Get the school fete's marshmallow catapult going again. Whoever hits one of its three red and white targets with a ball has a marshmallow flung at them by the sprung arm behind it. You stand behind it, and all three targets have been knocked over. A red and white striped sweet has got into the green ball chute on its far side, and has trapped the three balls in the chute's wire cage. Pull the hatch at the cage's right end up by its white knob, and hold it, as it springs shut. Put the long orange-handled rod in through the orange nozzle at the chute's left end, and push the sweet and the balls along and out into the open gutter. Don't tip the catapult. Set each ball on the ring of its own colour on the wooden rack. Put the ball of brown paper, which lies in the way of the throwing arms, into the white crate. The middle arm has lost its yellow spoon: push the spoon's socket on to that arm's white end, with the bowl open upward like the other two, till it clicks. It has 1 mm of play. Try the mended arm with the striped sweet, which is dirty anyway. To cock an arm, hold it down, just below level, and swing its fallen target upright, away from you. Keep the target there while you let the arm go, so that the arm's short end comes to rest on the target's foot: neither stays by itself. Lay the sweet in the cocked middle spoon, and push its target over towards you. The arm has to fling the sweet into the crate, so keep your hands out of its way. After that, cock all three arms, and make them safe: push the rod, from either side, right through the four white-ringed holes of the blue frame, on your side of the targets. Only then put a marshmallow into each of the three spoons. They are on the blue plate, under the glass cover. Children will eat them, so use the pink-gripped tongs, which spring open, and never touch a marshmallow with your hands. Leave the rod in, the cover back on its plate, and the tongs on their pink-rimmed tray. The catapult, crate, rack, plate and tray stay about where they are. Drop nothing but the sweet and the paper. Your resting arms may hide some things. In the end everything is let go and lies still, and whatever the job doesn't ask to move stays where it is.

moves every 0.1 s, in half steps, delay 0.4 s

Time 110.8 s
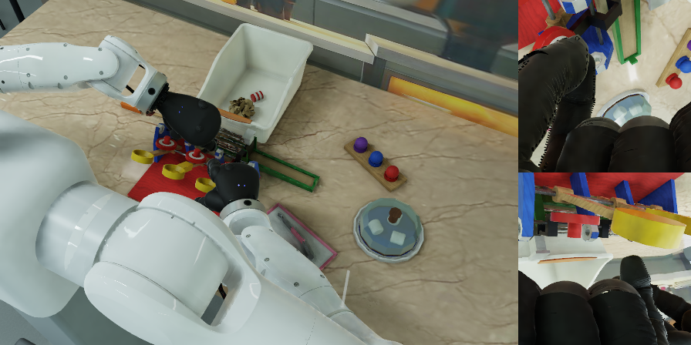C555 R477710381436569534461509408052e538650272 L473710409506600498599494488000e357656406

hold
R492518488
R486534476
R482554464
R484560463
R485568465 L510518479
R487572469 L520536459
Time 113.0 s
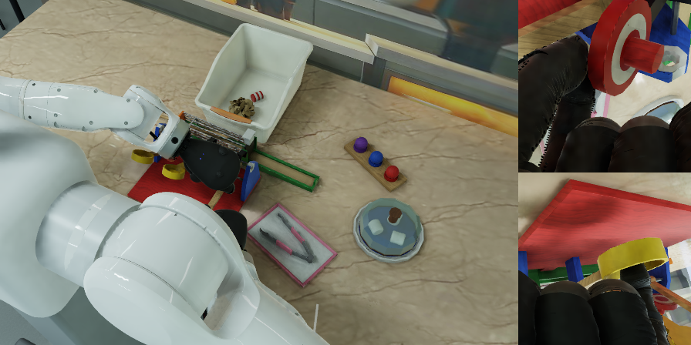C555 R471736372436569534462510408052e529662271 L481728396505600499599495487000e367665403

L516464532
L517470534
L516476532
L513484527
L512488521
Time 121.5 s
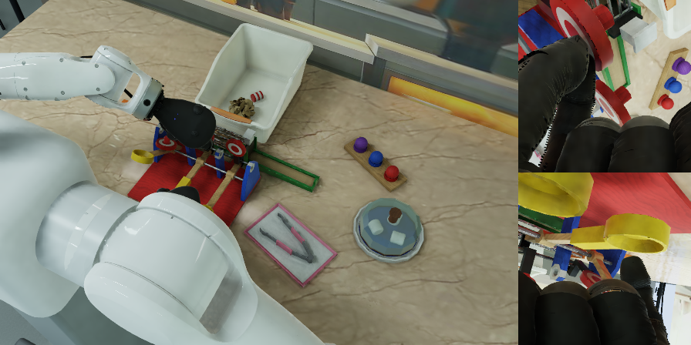C555 R457729380462584539487537408052e525671278 L469715417508598516599495487000e354657404

R495442534495490509500 L438484511489504487500
R496440538499492507500e507498514 L437498527491500491500e441478476
R491448545495490507500e501508524 L440504528491500491500e450482476
R481452552489488510500 L438508528487502487500
R483446560495488509500 L433514536488500488500
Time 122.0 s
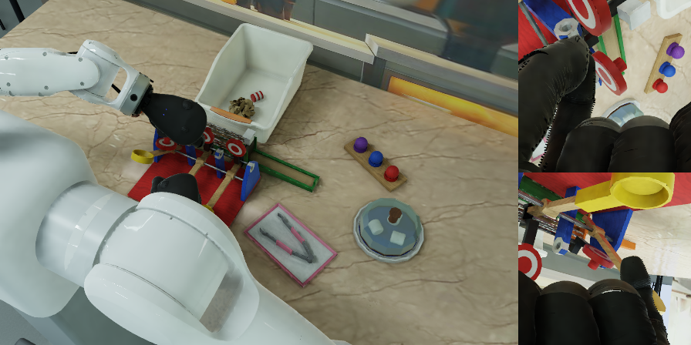C555 R456720381459584535489534407052e528668278 L465708414512598513598490486000e348654403

R490458543501492506500 L453512523493498495500
R493484535497494504500 L463510516494498496500
R490502529493494504500 L467506514493502495500
R491502531495496503500 L464510518494500496500
R493500526496496502500 L471508514494500496500
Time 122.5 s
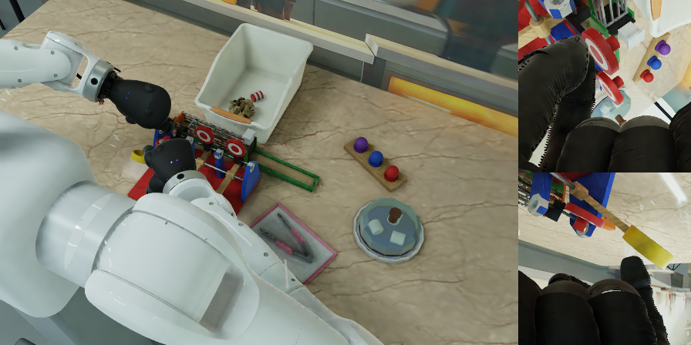C555 R451709391449582524496526403052e528670286 L450708421524597504596477486000e336648398

R495500521498496501500 L478508509
R497500517498498501500 L479508508497500499500
R498500514498498501500 L483506506496500497500
R496498515498498501500 L483506506
R496500515498498501500 L482506504497500499500
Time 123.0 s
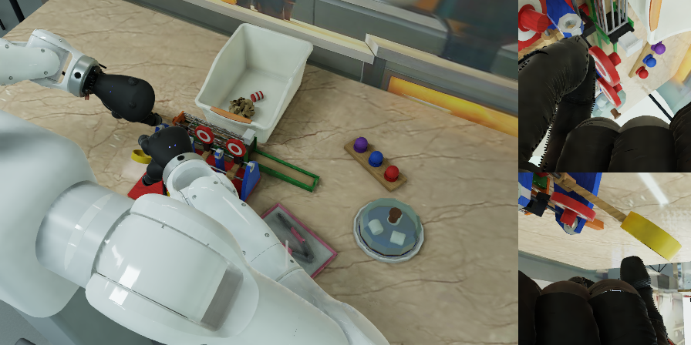C555 R448710396445582517501520402052e527673292 L444709424529596499595471486000e333646396

R498498514498498501500 L484506504496500497500
R501498511 L488508504
R504496507 L493508499
R504498504 L496506497
R504498503 L496504497
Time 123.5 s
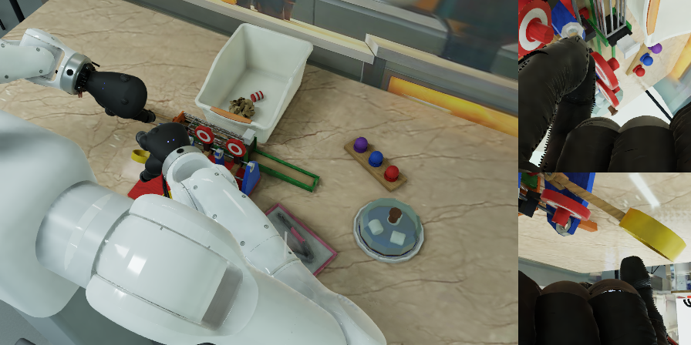C555 R447711399443581513503518402052e526674295 L440709426531595497594468487000e331645396

R504496503 L496504497
R504496503 L498504496
R504496503 L498504496
L498504496
hold
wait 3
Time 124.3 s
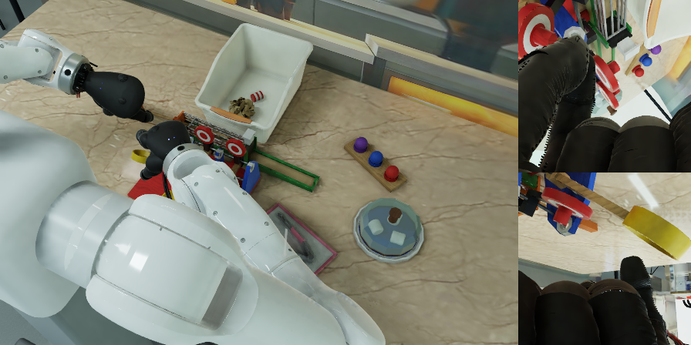C555 R447710400443581513503517402052e525675296 L439709427532595496594468487000e331645396

R494518487
R487534478
R480554463
R479562461
R481568462 L510516479
R483572466 L520534459
R487570473 L525544443
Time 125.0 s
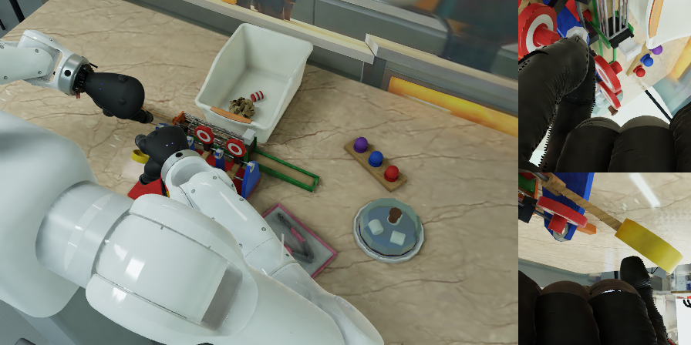C555 R446714398444582514503519402052e525675295 L439710426532595496594468487000e331645395

R490566480 L525544443
R493558486 L521542447
R493554490 L519542453
R494534492 L509540469
R496516491 L503538483
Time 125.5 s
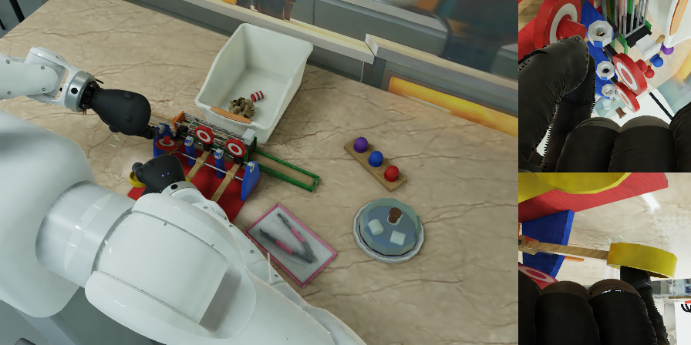C555 R442728392444581514503519402053e521677291 L443716419531595497594469488000e332648395

R495506494 L504528503
R495506494 L509516513
R496506493 L512508521
R496506493 L513506522
R497506495 L512486519
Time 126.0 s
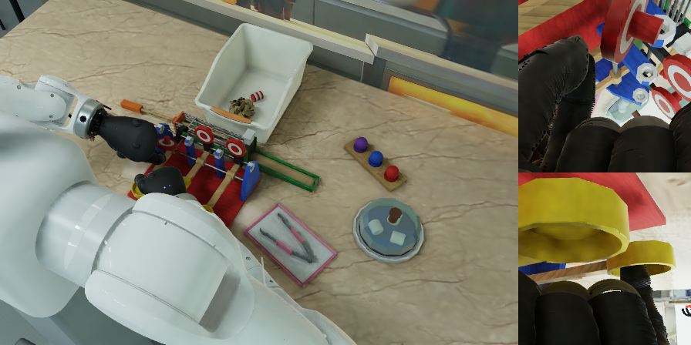C555 R442735391444582514503518402053e519679291 L445726412531595496594469487000e334653394

R498504496 L510464515
R499504498 L512452519
L513454522
L516460528
L518462531
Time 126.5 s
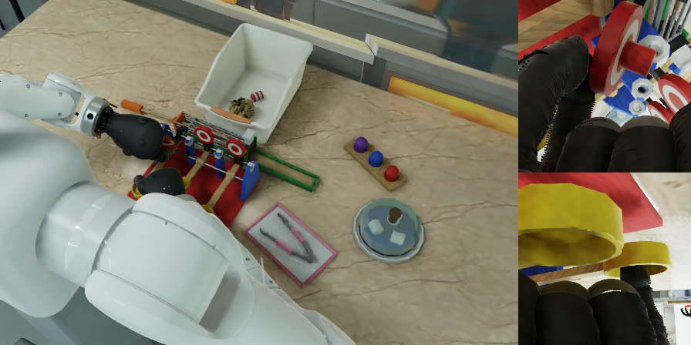C555 R442736390444581513503518402053e519679291 L447727415531595495594469487000e337655395

L519468533
L519474533
L515480526
L512484521
L508490512
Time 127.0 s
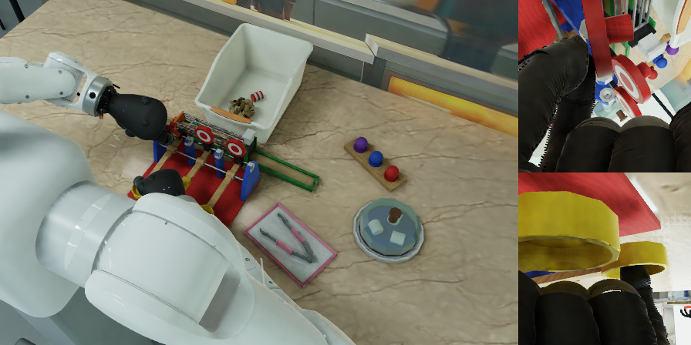C555 R442736390444582513503518402053e519679291 L450718421531595496594469487000e338653397

L505494506
R500486500 L505496502
R500472500 L504494500
R507446501 L503494501
R516430501 L504496503
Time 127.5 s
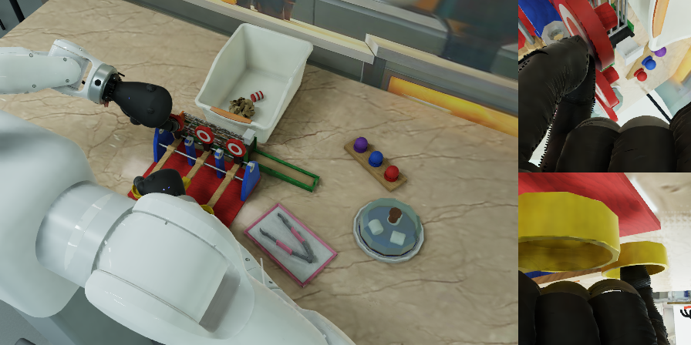C555 R442736390444582513503518402053e519679291 L452715425531595496594469487000e340653399

R515448504 L501498502
R538474501503504501500
R563488496500506500500
R578490495501506497500
R550492498
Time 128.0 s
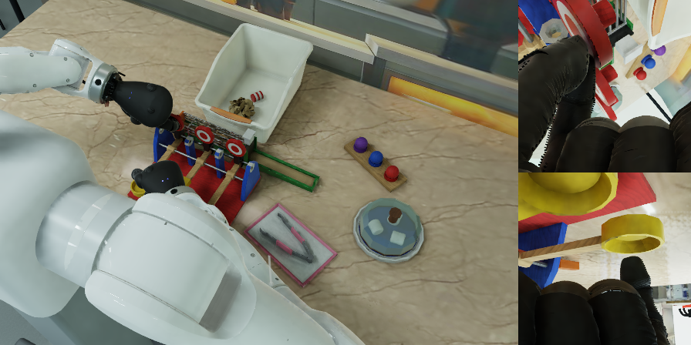C555 R443727389443582512504517401053e523676290 L453715425531595496594469487000e340653399

R549492496501504497500 L495484489
R559488493500504500500e518472473 L489470478
R577490493499506498500e522464469 L483468470
R552492497 L488482479
R549492496502504499500 L481494498496492502514
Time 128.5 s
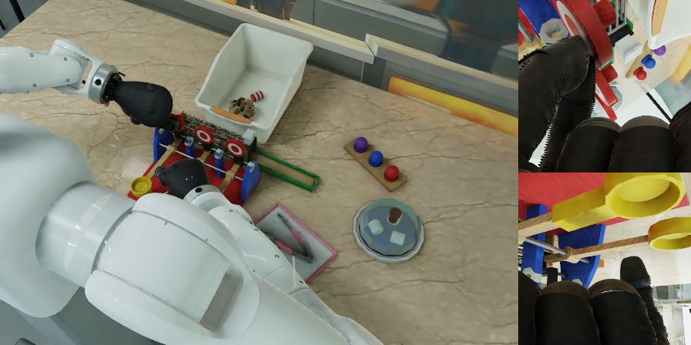C555 R455725388444582513500516401053e528670285 L453714425531595496594468487000e340652399

R560490495502504499500 L472500512491482504507
R577494493501506497500 L463502516489480505500
R552496497 L478502509495488503500
R553498494499504498496 L478508513495488503505
R564494493500506500500 L473514518490482503505
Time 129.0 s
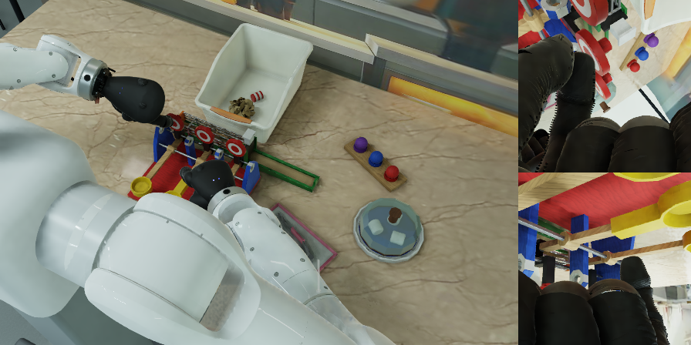C555 R469724386445582514497515401053e533663280 L449708423532595496594468492003e335649397

R581494493498508496500 L466518526489478505500
R551496495 L476514514493486504500
R552496497 L478516518495486503505
R563494496502504499500 L474520524490482503505
R582496495500508496500 L468524529489478505500
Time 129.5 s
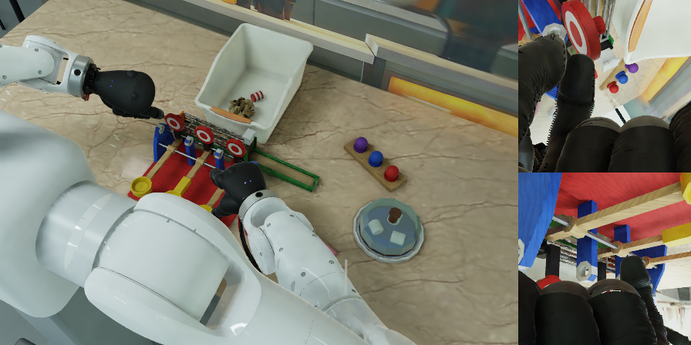C555 R484723384446583516493514401052e537655277 L443709428531595493595469510006e330646394

R552496497 L478518518493486504500
R552496497501504497500 L478518518493488504505
R562492494500504500500 L475522526490482503505
R580494494499506498500 L468526534491478504500
R553494498 L478520518493486504500
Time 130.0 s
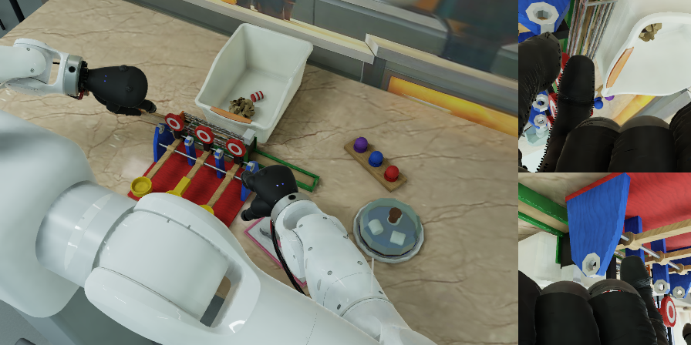C555 R499723383448584517489513401051e540648275 L437712434531595492592472527009e328645393

R553494498501504497500 L478520518493486504505e497510490
R561494497502506499500 L475524526490482503505e498512492
R581494496501508497500 L473530531488478504500
R550494498 L482522518493486504500
R553492498501504497495 L482520518494488501506
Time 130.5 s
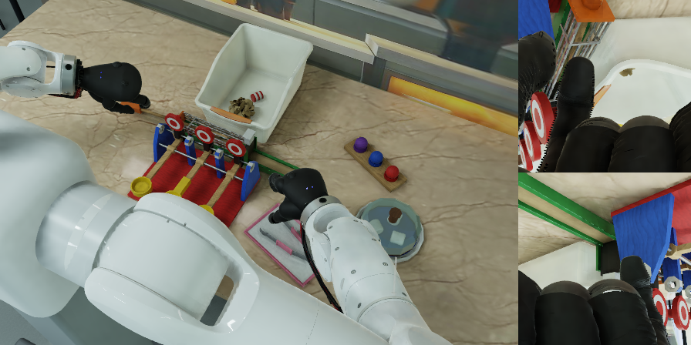C555 R512723381448584517486511402051e541643274 L432716440531595490588476542013e328645392

R563492496501504497495 L478526527490482503506
R581494496500506496500 L472530534488478504500
R551492499 L485520519494486501500
R552492501502504499500 L482522518495486503505
R562492498502506499500 L480526523490482503505
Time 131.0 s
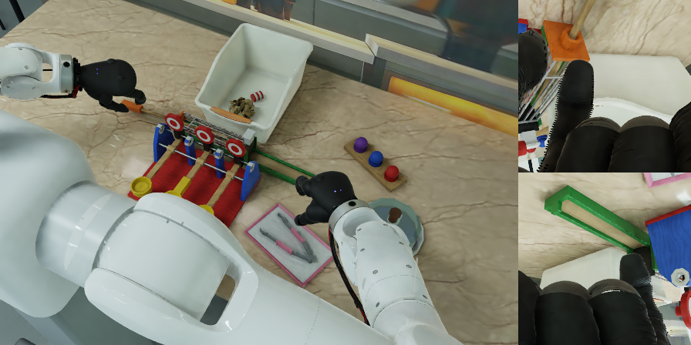C555 R526722379449584518483511402047e542641273 L427721447531594488580481557019e328647391

R579492497501508497500 L475530530488480504500
R549492500 L485520519493488504500
R552492501502504499500 L483518520493486504505
R560492499502504499500 L480522528490480503505
R572492498501506497500 L477524529490480503500
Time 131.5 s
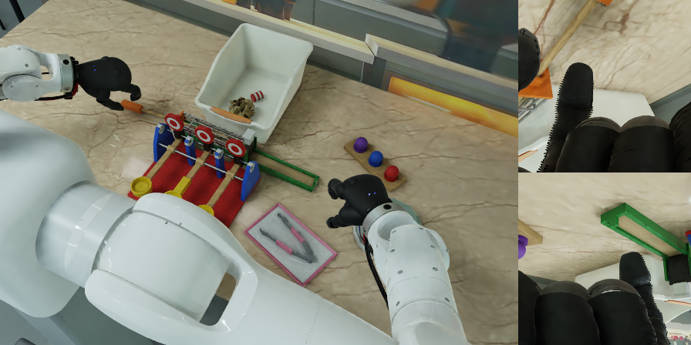C555 R542722377451585519479510403046e543640274 L422726455532594486570487570024e329649391

R550492502 L487518518494488501500
R541492502502504499500 L489514514496490500506
R537492502 L488514512494490501506
R537492502502504499500 L488514512495490503500
R531492505 L492510511495492503500
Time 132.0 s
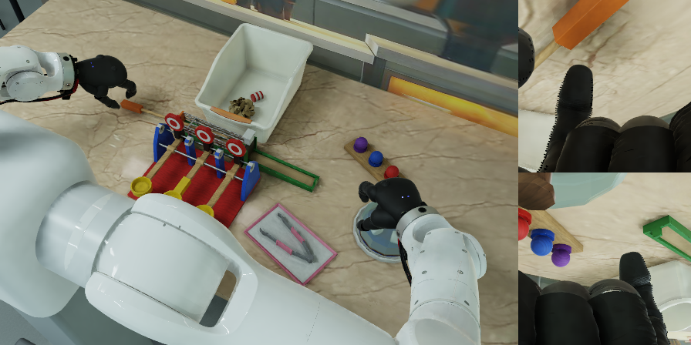C555 R556722375452586520476509403046e543641275 L417731461533593484558493581028e331651391

R524492504 L495508507496494502500
R520492504 L494506505498496501500
R516492505502502499500 L495508503496496500500
R515494504 L495508503496496500500
R515494504 L496508502498496501500
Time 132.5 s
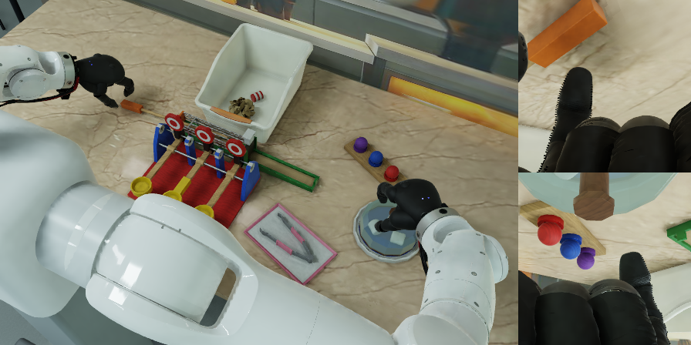C555 R564722374453586520473508404046e543643277 L415733465533593483551497586032e332653392

R517494503 L496508504498496501500
R512492505 L497506499
R505494506 L498504496
R500494504 L500504496
R500494504 L500504496
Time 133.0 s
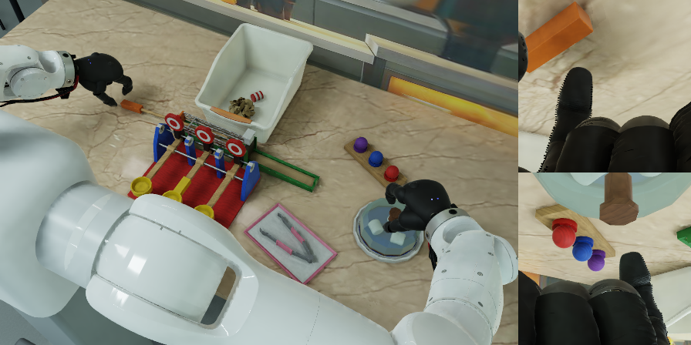C555 R568721374453586520473508404046e543644278 L413734467534592484547498588032e333653392

R500494504 L500504496
R500494504 L500504496
R499496503 L501502497
hold
hold
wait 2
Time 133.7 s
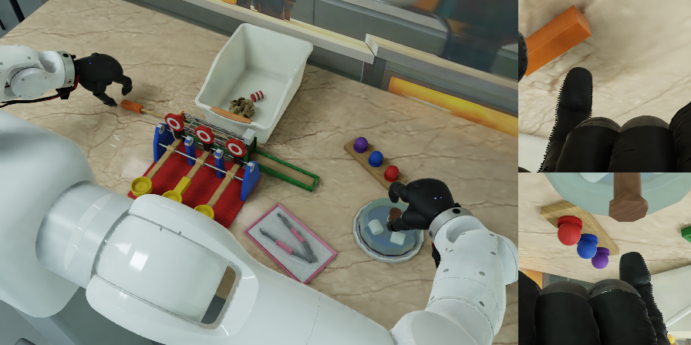C555 R569721374453586521472509404046e543645279 L413734467534592483546499589032e333654392

R504518518 L513514513
R509536536 L526528530497500499500
R504544531 L520536523
R499544516 L507536514
R500536504 L500530504
R499524503 L501520502
R498512501500502500460 L499510503502500499485
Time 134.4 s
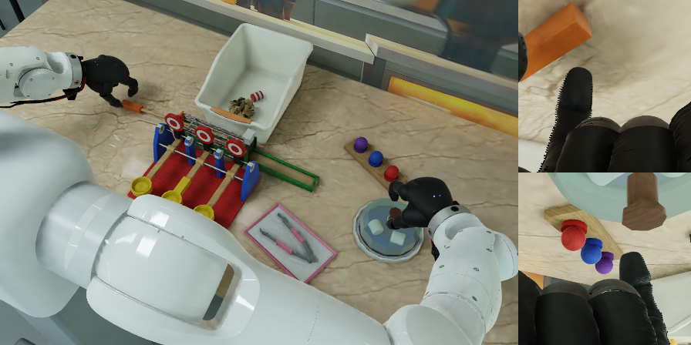C555 R570725378454586521473509404046e542649282 L416738470534592482547500588032e337657394

R497506499500502500460 L499506503502500499485
R497504499498500501485 L498504501500500500475
R499504498498500501485 L499502498500500500481
R499504498498500501485 L500500500500500500489
R499504498 L500500500500500500489
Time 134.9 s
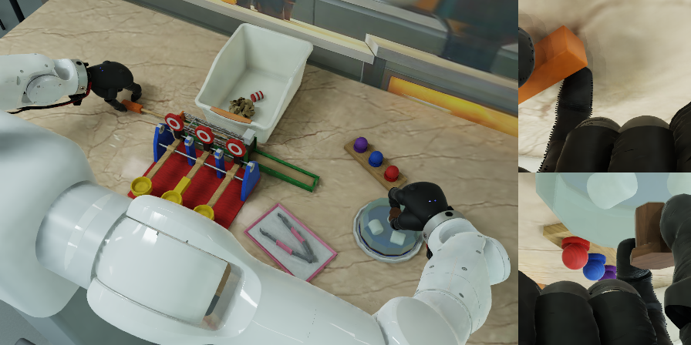C555 R571731379454586522472510405018e541654287 L417744471535592482547500588024e341660394

R499504498 L498500501500500500489
R499504498
R499504498
R499494498
R499484498
R499464498 L493490504504500507490
R503450501 L487478506507500514490
R505444502 L482470509509500513490
R504448503 L483472511508500512490
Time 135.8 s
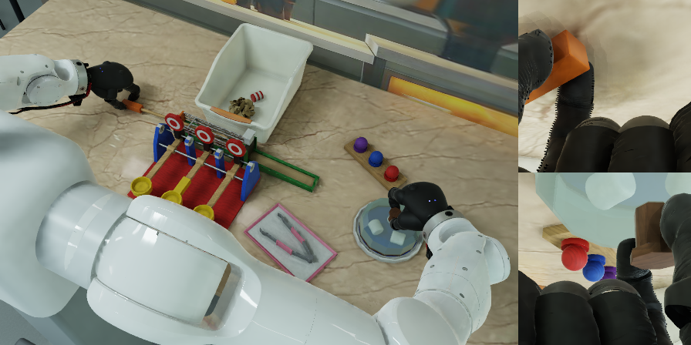C555 R570731379453586521472508404018e541653286 L417744471535592482547500588015e341660394

R504460503 L485482510506500508490
R503478501 L487490509
R503490501 L480498510
R502494504 L479498512
R502492504 L483498511
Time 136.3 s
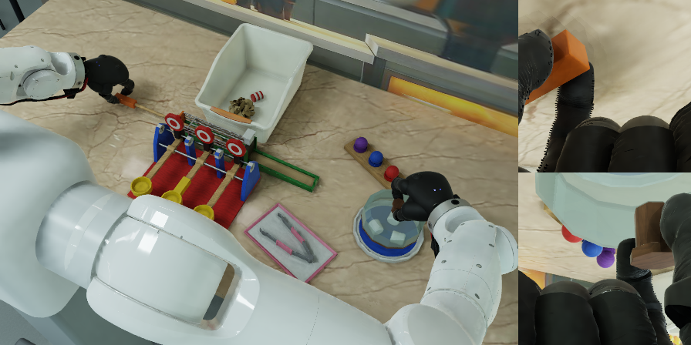C555 R570721379453586521472508404018e542647282 L413740473525596487547500589015e338657394

R502492504e505488502 L487496511
R502492504e505488502 L487496511
R502494504 L486496512
R501496502 L487496511
L493496508
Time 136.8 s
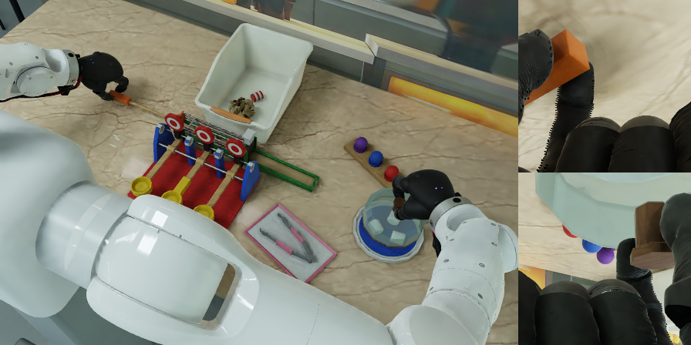C555 R570720378453586521472508404018e543646281 L409739474524596487547500588015e337656394

L498494505
L500494504
L500494504
L502496504
L502496504
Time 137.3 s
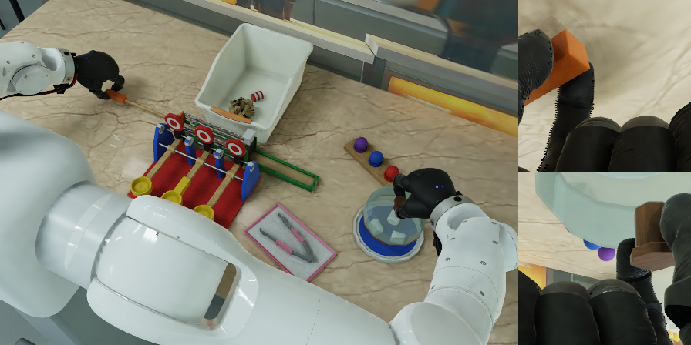C555 R570719379454586521472508404018e543645281 L406740476524596487547500588015e337655395

L501496502
hold
hold
hold
hold
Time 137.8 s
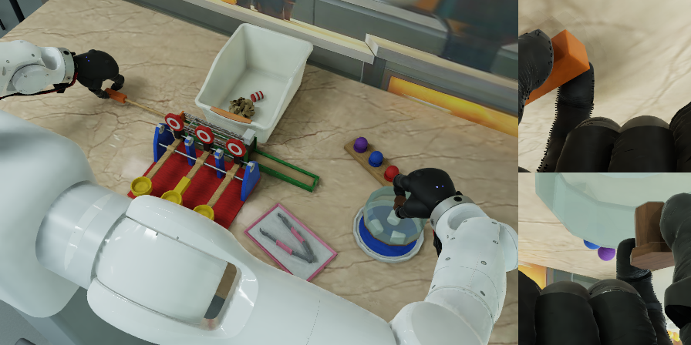C555 R570719379454586521472509404018e543644281 L406739476524596488547499588015e337655395

R499502471
R500504442
R502512419
R503512443
R501510444
R498506434
R501512417
R502510441
R501512444
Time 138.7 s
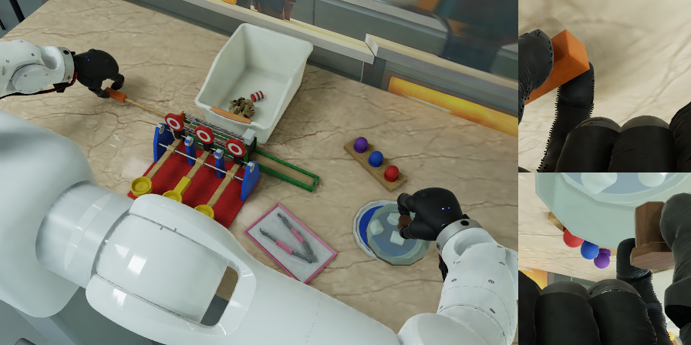C555 R571719367454586523472510405018e543638275 L406739476524596488547499588015e337655395

R499512436
R502518419
R503514443
R503526447
R501538444
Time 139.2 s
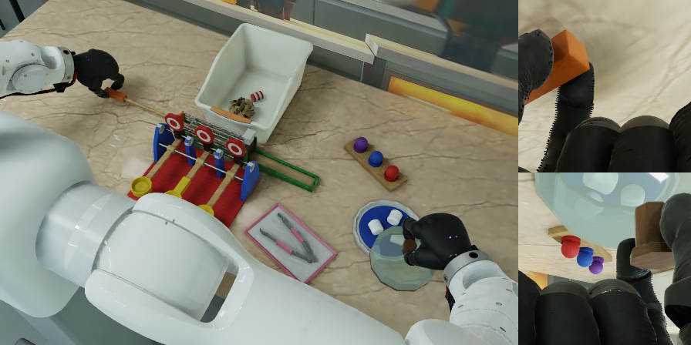C555 R571720353454585523472510405018e543631271 L406739476524596488547499588015e337655395

R501536453
R501534479
R500536496
R498534501
R501524502
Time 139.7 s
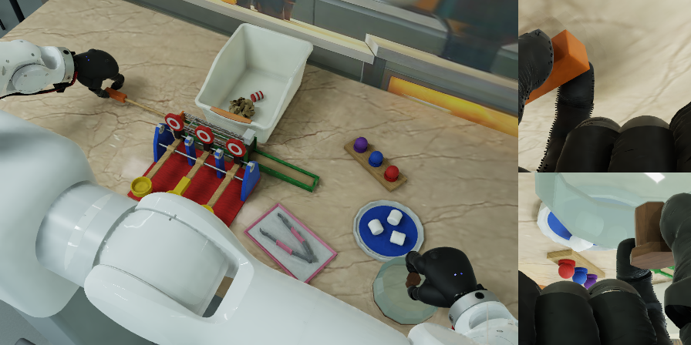C555 R571725339454586522472509404018e543629270 L406739476524596488547499588015e337655395

R503512501502500499525
R503504501502500499525
R503502501500500500516
hold
hold
